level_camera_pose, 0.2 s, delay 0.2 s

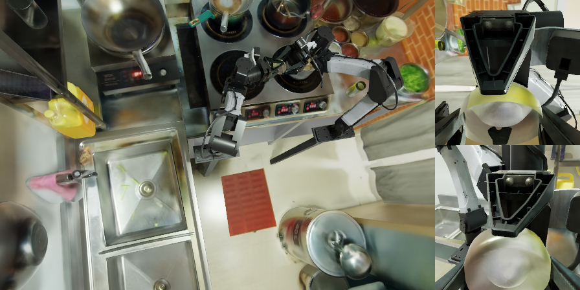R 337 812 524, -85 0 -53, -53 2 85, 57. L 322 810 516, 94 1 34, 0 -100 2, 57. Camera 1415, 10 97 23, 100 -10 0
R584703381415500447447502585057 L581702379594501534500400502057

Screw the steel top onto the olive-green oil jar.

R584703381415500447447502585052 L581702379594500534500400502055
